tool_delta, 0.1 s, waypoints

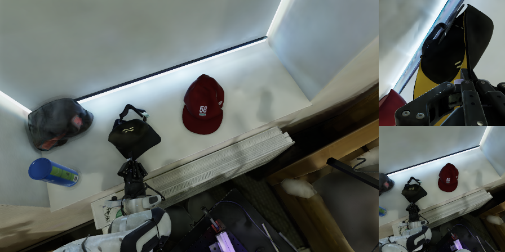R -224 803 223, -21 3 98, -55 -83 -9, 3. Camera 900, 0 92 40, 100 0 0

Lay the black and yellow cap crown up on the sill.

R520478504499503498536
